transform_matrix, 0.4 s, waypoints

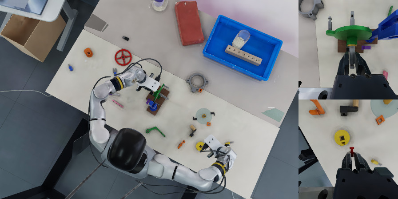R 178 -352 52, 7 26 -96, 92 -40 -4, 7. L 327 40 80, -5 -48 -88, -99 13 -2, 12. Camera 49 -72 1468, 16 7 -98, 40 -91 0
right matrix: 0.396 0.916 0.072 0.178 0.879 -0.400 0.258 -0.352 0.265 -0.039 -0.963 0.052; gripper: 0.007
left matrix: -0.119 -0.992 -0.046 0.327 -0.870 0.126 -0.476 0.040 0.478 -0.016 -0.878 0.080; gripper: 0.012

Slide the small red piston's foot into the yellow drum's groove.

right matrix: 0.204 0.977 0.067 0.167 0.914 -0.215 0.343 -0.342 0.349 -0.009 -0.937 0.054; gripper: 0.000
left matrix: -0.121 -0.991 -0.050 0.328 -0.869 0.130 -0.477 0.041 0.480 -0.014 -0.877 0.080; gripper: 0.000
